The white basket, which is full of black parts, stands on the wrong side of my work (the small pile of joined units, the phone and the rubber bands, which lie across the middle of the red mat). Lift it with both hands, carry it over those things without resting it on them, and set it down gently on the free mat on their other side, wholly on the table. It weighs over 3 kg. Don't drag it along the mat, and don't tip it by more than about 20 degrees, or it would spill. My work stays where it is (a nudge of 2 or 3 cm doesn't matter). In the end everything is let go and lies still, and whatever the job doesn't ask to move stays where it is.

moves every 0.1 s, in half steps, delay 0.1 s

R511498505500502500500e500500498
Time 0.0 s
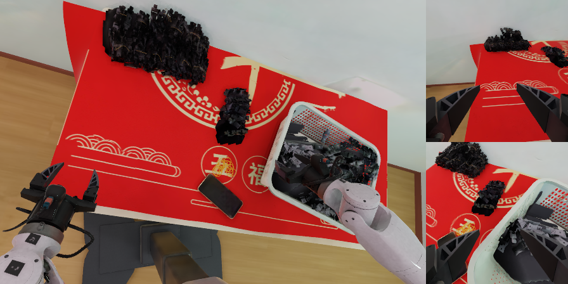C568 R626675272482582555595501530080e677596173 L473676263520559578597498477080e492663143

R545492521504508500500e499500488
R593484537508516499500e497500476
R641476545510524499500e496504464
R678468540512530499500e495508456
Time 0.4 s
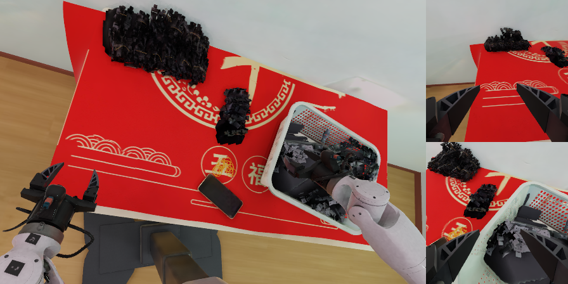C568 R642672278487579560598499522080e677597169 L473676263520559578597498477080e492663143

R709464526512536501500e492516449
R728466500513540504500e489524445
R736472471513542508500e485534443
R730488437512542513500e483542444
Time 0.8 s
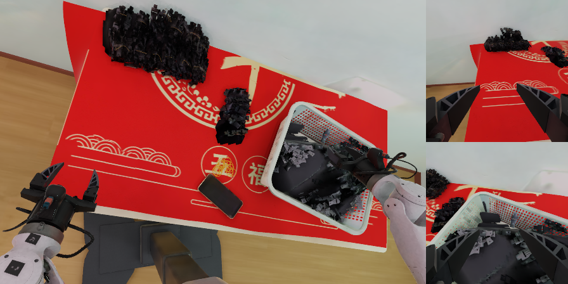C568 R685665279501573568600501497080e675602160 L473676263520559578597498477080e492663143

R707506412510542517500e480550450
R676528393509540521500e478554456
R641544390509534523500e478554466
R607556392507530523500e479552474
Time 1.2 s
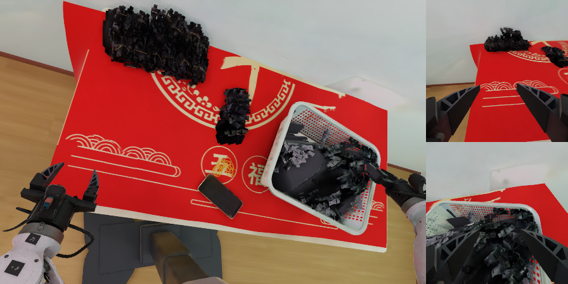C568 R724671258510569572594518470080e671612151 L473676263520559578597498477080e492663143

R573556408505524522500e482546482
R544548430504518518500e484536488
R523530459503510512500e491522493
R508514483501504506500e496510499
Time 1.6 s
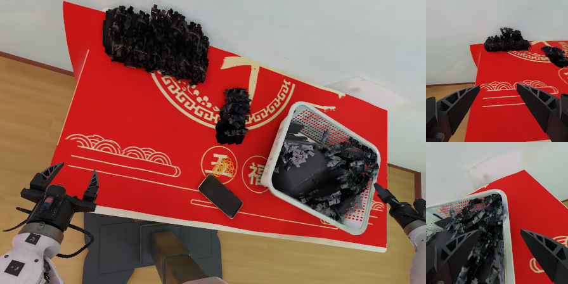C568 R732678246510568572588528461080e668618148 L473676263520559578597498477080e492663143

R502502498
hold
hold
hold
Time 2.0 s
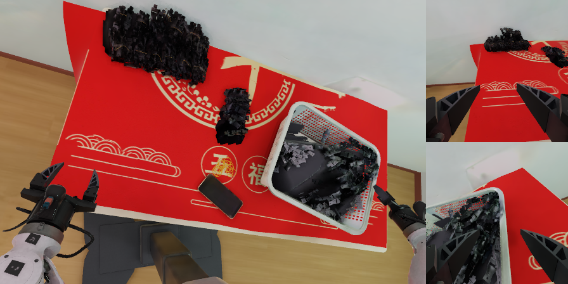C568 R732679245510568572587529461080e668619148 L473676263520559578597498477080e492663144

L504500503e500502502
L516500516503502494500e503504510
L534496534508504487500e506510519
L555494552512506482500e512514529
L575490567515508476500e517518540
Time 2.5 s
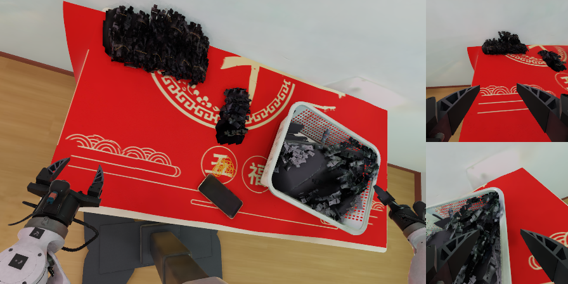C568 R732679245510568572587529461080e668619148 L479676268525554580596492475080e493664147

L594482579518510469500e520520550
L612472591520510465500e523520558
L631462597521512461500e525520567
L650448600521516459500e527518575
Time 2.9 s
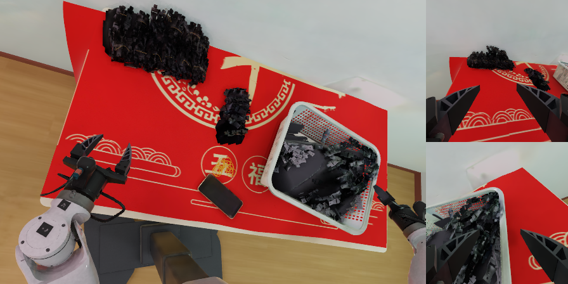C568 R732679245510568572587529461080e668619148 L501671286542534584590474466080e497668158

L666438600519518457500e531514585
L683422596517518456500e533510591
L700414584512522454500e534502595
L716408570507524457500e536496598
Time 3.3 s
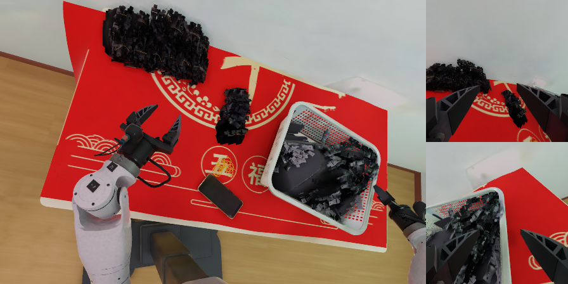C568 R732679245510568572587529461080e668619148 L536657304559509580573452452080e503669175

L724410555502526464500e537488600
L736410531498530470500e539480602
L737422511493530477500e539472600
L736436489490530485500e538464596
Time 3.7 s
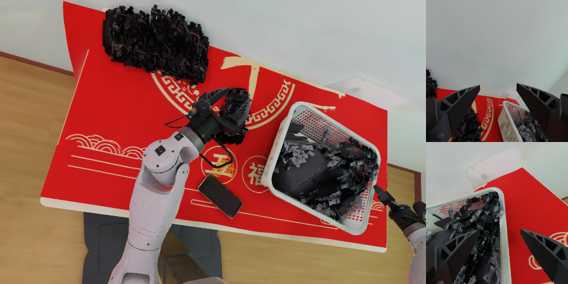C568 R732679245510568572587529461080e668619148 L582641312573496568550436442080e510666194

L730460467485528496500e538456592
L718484453485526506500e537450588
L698510441484524516500e536444582
L670538439485520526500e536440576
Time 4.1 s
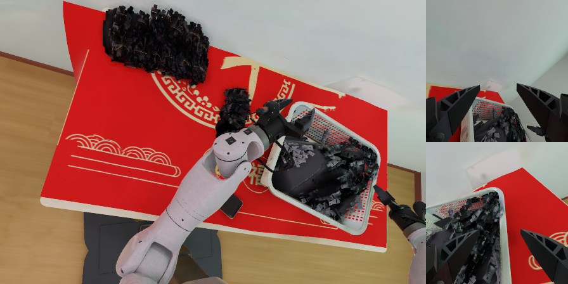C568 R732679245510568572587529461080e668619148 L625639304583505555541428444080e518657211

L638560441488514532500e534438566
L605578451489508538500e533436558
L570590467491502543500e533436552
L536590485497496545500e530436547
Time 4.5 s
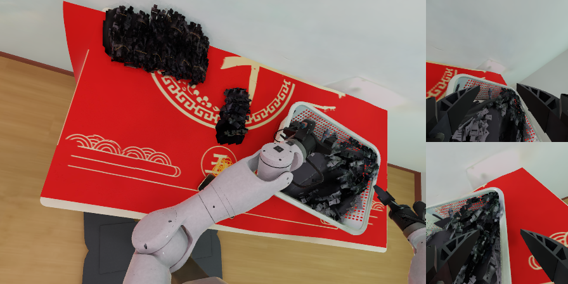C568 R732679245510568572587529461080e668619148 L647656294582532548556435449080e524646222

L508586503501492544500e525440539
L486580518503490542500e524444531
L469564530505486540500e521450526
L460550535506484535500e519456520
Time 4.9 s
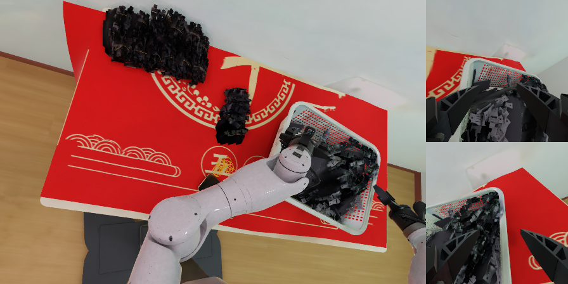C568 R732679245510568572587529461080e668619148 L645673296564554554577454455080e529635229

L460534535507486527500e514462516
L462524535507488521500e510470513
L467514530506490517500e507478509
L482506516505494509500e505486505
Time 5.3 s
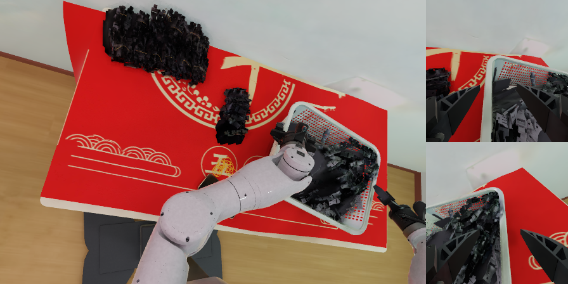C568 R732679245510568572587529461080e668619148 L637679303549562562587470461080e531629232

L495500505e502494502
L498500502
hold
hold
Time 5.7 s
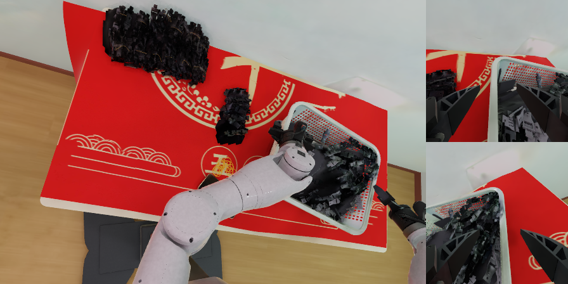C568 R732679245510568572587529461080e668619148 L636679303548561563588471461080e532628232

hold
R498504500500500500460 L500502500500500502460
R498506500500500500460 L502506500500500500460
R498510500500500500472 L502506498500500500472
R498510500500500498491 L502510498500500500491
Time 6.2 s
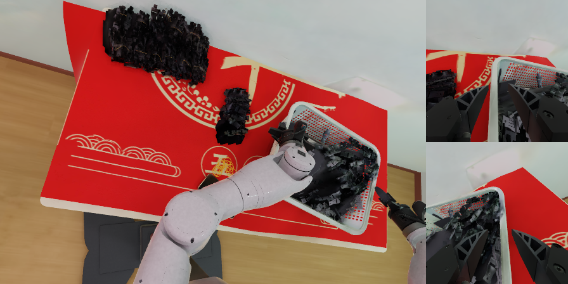C568 R731680246509568572588529461040e668619148 L636680304548561563588471461041e532628232

R498510500 L502510498
R496508500 L504510498
R498508500 L504508498
R498510500 L503508496
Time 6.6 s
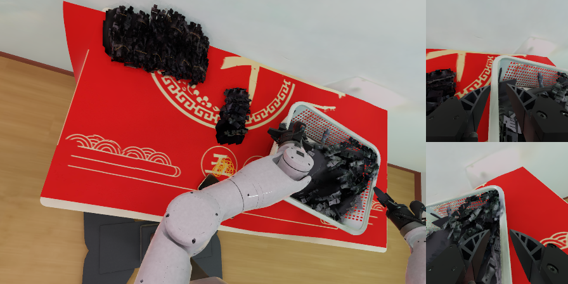C568 R731681246510568572588528461038e668620148 L637681304548561563588471461039e533628231

R498510500 L502510498
R498510500 L502510498
R498508500 L504510498
R498508500 L503510496
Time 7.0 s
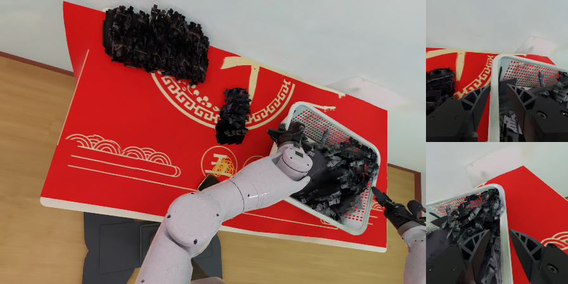C568 R731683246510569572588528461038e668620149 L637683303548561563588471461039e533628231

R498510500 L503510496
R498510500 L502508498
R500506500 L502506498
R500506500502500502489 L502506498500500500489
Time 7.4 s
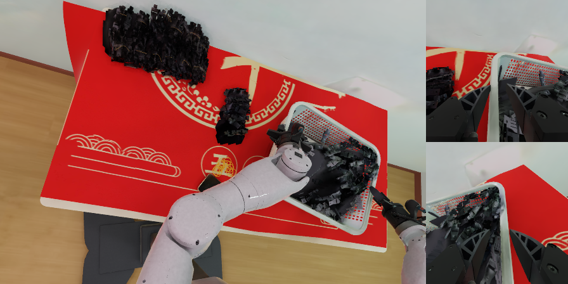C568 R730684246510569572588528461038e667621149 L637684303548561563588471461039e534629230

R498508500502500500489 L504508498500500500489
R498508500500500500494 L504510498500500500494
R496508500 L503510496
R498508500 L503510496
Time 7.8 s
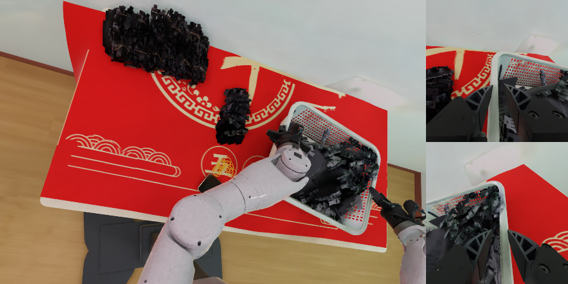C568 R730686246510568573588528461028e667621149 L638685303548561563588471461029e535629230

R498508500 L504510498
R498508500 L504510498
R498508500 L502510498
R498508500 L503510496
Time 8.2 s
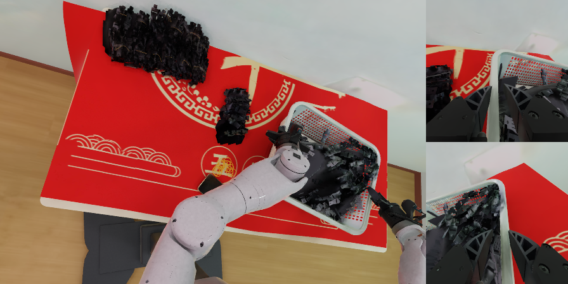C568 R730687247510568573588528462028e667622149 L638687303548561563588471461029e536629229

R498508500 L504510498
R498508500 L503510496
R498510500 L502510498
R496510500 L502510498
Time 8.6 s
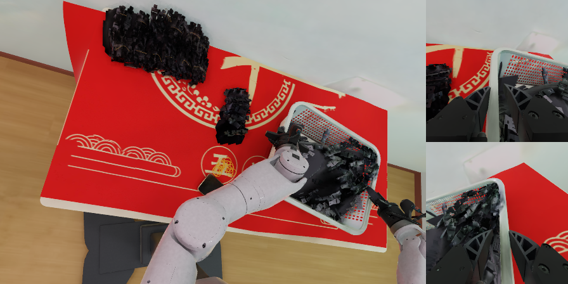C568 R730688247510568573588528461028e667622149 L638688303548561563588471461029e537630228

R494510501 L504510498
R492510501 L503510496
R500500500500500500500 L500500500
R500500500 L500500500
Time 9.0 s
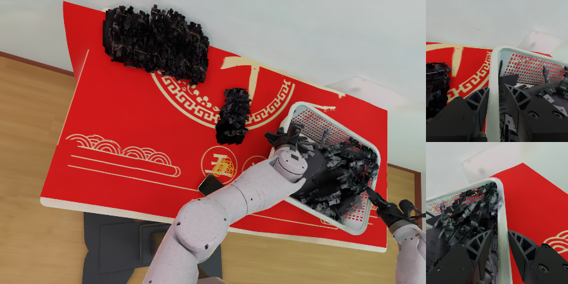C568 R730689246511568573588528461027e667623150 L639690303548561563588471461029e537630228

hold
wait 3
R496504500500500500483 L502502498500500500482
R494506501500500500483 L504504498500500500482
R494506501500500500490 L505504495500500500490
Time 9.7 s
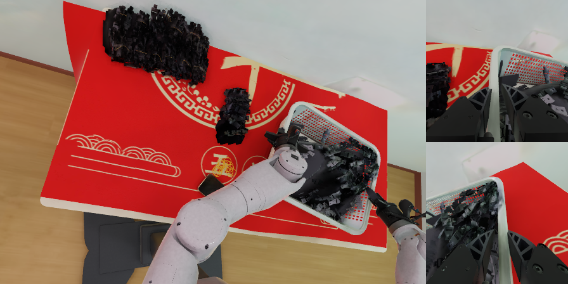C568 R730689247511568572588528461012e667623150 L639690303548561563588471462013e538630227

R496506500 L505504495
R496506500500498502500 L505504495
R498504500 L502504498
R500502500500500500489 L502502498498502500489
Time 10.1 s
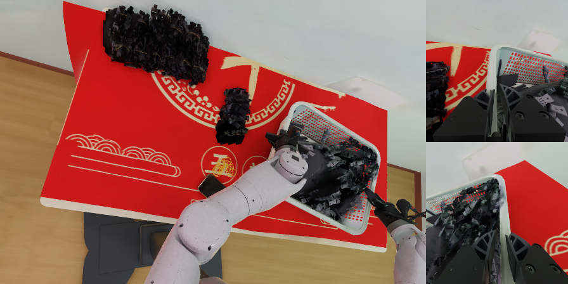C568 R729690247509568572588529462011e667623150 L640690302548561563588471462012e539630227

R500500502500500500489 L500502500500500500489
hold
L504498498
L504498498
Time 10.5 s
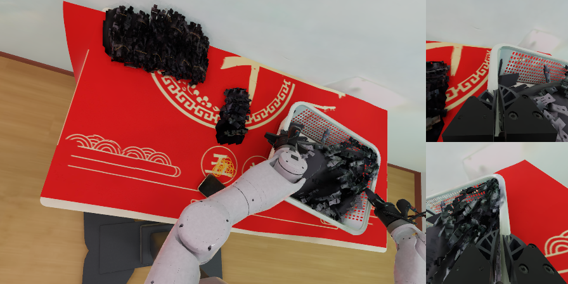C568 R729690247509568572588529462003e667623150 L639691302548562563588471462004e538630227

L504498498
L504498498
L504498498
L504498498
L504498498
L504498498
L504498498
L504498498
L504498498
R497492504502500500498 L504490500
R495482511504500500498 L504482503502502498498
R492474513506500499497 L509474505503502496498
R492466519508500499497 L515466508505500495498
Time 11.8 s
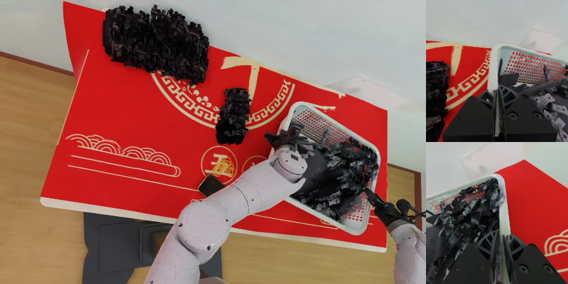C568 R728690246510569572587528460003e667623149 L639691302548562562588471461004e538630227

R496452519508498499497 L515452506505500495498
R499438520510498499497 L517438504505500495497
R499430522510498499497 L517428504505502495497
R497430523510498499497 L515428504503502496497
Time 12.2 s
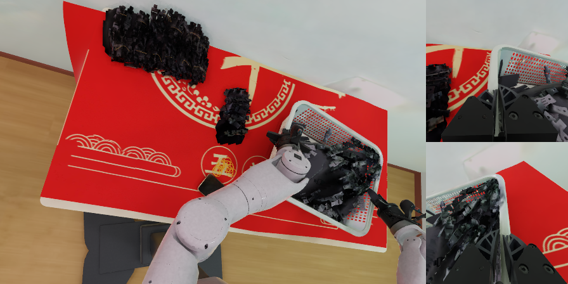C568 R728685246510569572587529460003e666622147 L639685303547562563588472462004e537629229

R497434523510498497497 L515434504503502494497
R499438520508498497497 L517438504505500493497
R498454518508498499497 L516454500505500495497
R498466518508498499497 L516466500503502496497
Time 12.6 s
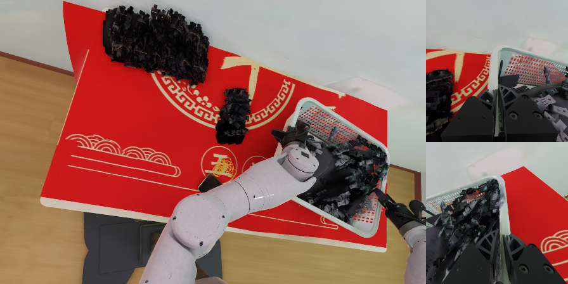C568 R728679246511569572587528460003e666621146 L639679303547562563588472462004e535627230

R497472521508496499497 L514472500503502496497
R497472521510496499497 L514472500503502496497
R499472520510498499497 L514472502503502496497
R499472520510498499497 L514472502503502496497
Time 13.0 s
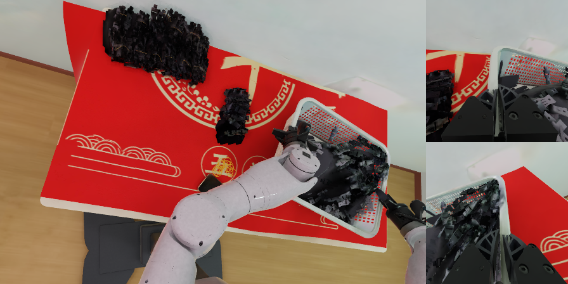C568 R728679246510569572587529460003e666620146 L639679303547562563588472462004e535627231

R497472521508498499497 L514474502503502494497
R497474521508498499497 L514474500505500493498
R497472521508498499497 L514474500505500495498
R497472521510496497497 L514474500
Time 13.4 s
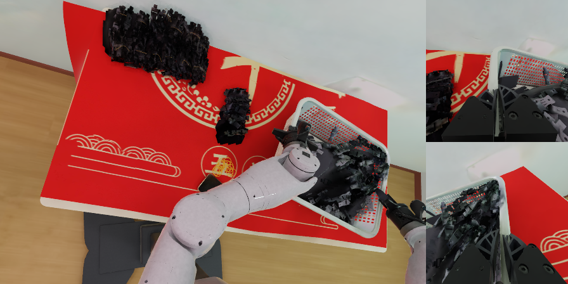C568 R728679246510569572587529460003e666620146 L639679303547561563588471462004e535627231

R497472521510496497497 L514474500
R497472521508498499497 L514474500
R496474519508498499497 L514474500
R496474519508498499497 L514474500
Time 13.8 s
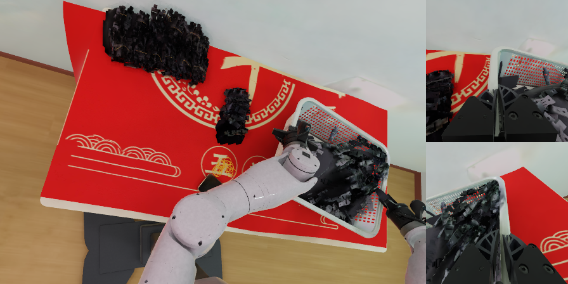C568 R728679246511569571587528460003e666620146 L639679303547561563588471462004e535627231

R497472521510496499497 L514474500503502496498
R497472521510496499497 L514478500
R499472520508498499497 L514480498
R497474521508498499497 L512482499
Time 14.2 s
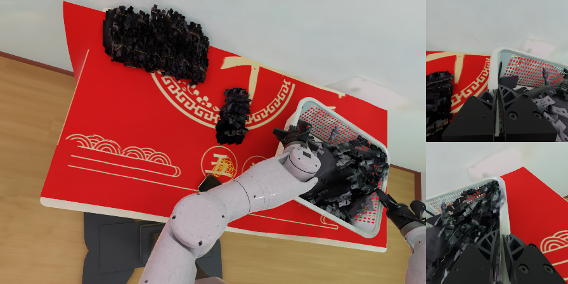C568 R728679246510569572587529460003e666620146 L639678303548561563588471462003e535626231

R497474521508496499497 L512482499
R497472521510496497497 L512482499
R497472521510496497497 L512482499
R495474521508498499497 L512482499
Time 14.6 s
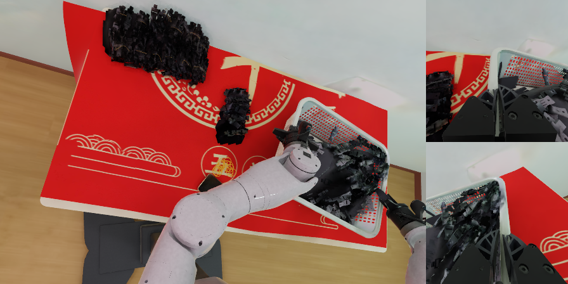C568 R729678246511569572587528460003e666620146 L639678303548561563588471462003e535626231

R495474521508498499497 L510484499
R495474521508496499497 L510484499
R495472521508496499497 L510484499
R495472521508496499497 L510484499
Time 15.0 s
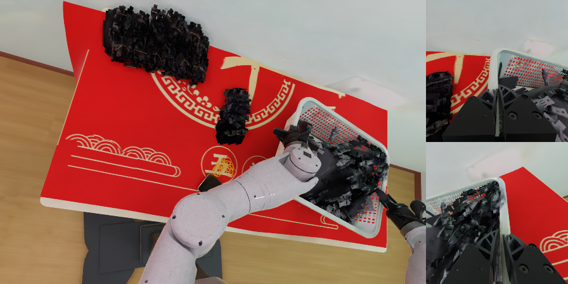C568 R729679246511569572587528460003e666620146 L639677303548561563588471462003e535626231

R495472521508496499497 L510486499
R495472521510496499497 L510486499
R495474521508496499497 L510488499
R495474521508498499497 L510490497
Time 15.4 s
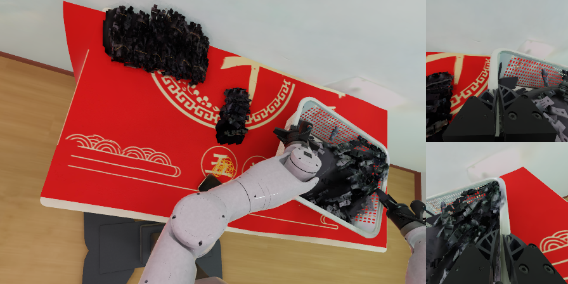C568 R729678246511569572587528460003e666620146 L639677304548560564588471461003e535626231

R495474521508498499497 L510490497
R495474521508496499497 L508490497
R495474521510496499497 L510490497
R495472521510496499497 L510490497
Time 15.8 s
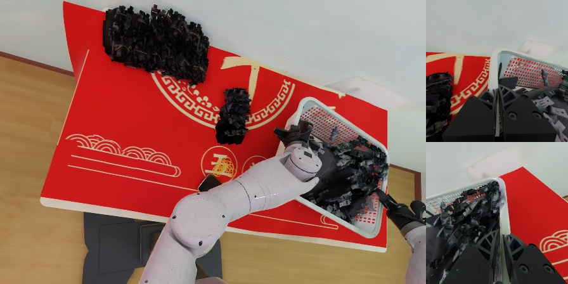C568 R729678246511569572587528460003e666620146 L640677304548560564588471461003e535626231

R495474521508496499497 L508492497
R495474521508496499497 L508492497
R495474521508496499497 L508492497
R493460521508496499497 L508480497
R493448521508496499497 L506466497
R485434524510496499497 L498452500
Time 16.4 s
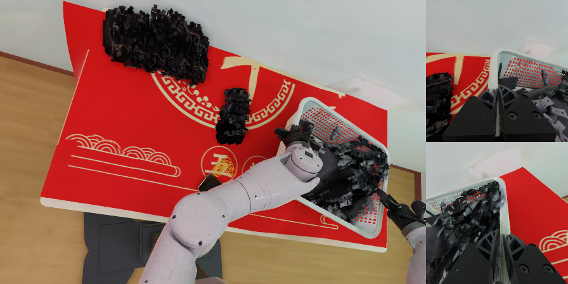C568 R728675246511569571587528460003e666620145 L639673304548560564588471462003e533625232

R477430527510496499497 L490448501
R465428529508496499497 L478448501
R458430531508496499497e496478482 L468450502502500498498
R450434532510494499497e496474480 L460454503
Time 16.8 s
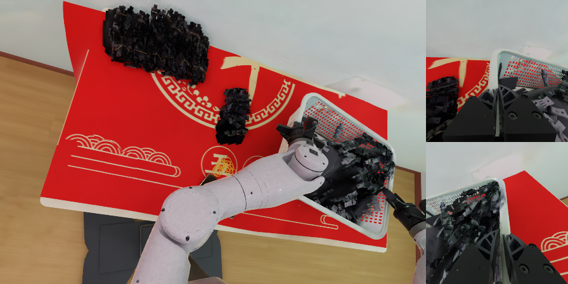C568 R724668248510569571587529459003e665619143 L634666304547560564588471462003e528624235

R445438531510492497497 L458456503500500498498
R451454528508494499497 L464472502
R459464527508494499497 L474484501
R463472527508494499497e501476490 L476492501500500498498
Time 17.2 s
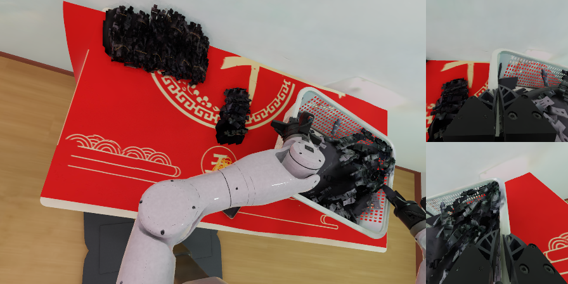C568 R716663250510569572588528461003e664616140 L626662306546560565588472463003e520624238

R463474525510496499497e501468490 L478492499
R463474525508496499497 L476494499
R463472527508494499497 L476494501
R463472527508494499497 L476494501500500496498
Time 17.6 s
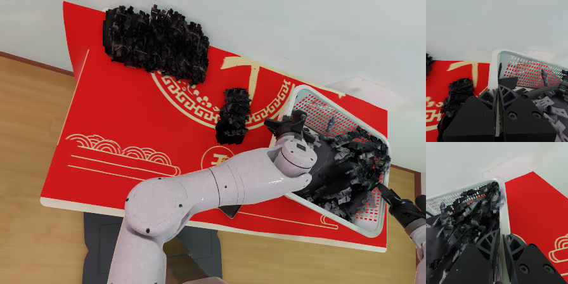C568 R711663251509569572588528462003e664613139 L620661306546560565589472464003e514625239

R463474525508496499497e499482494 L476494499
R470476522508496501497e501476496 L486494498e478494505
R470476522508494499497 L488492498e480492504
R469474526508496499497 L484490500
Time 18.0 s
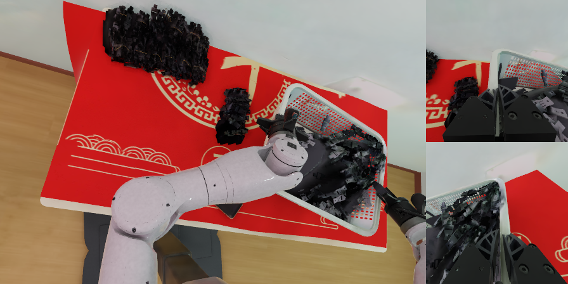C568 R706663252508569572588528463003e664611138 L615662307546561565589471465003e509625239

R463472527508496499497 L478490501502500498498
R463476525508496499497 L478490499
R463478523508496501497e500486496 L478492499
R461478525508494501497e502482498 L476492501
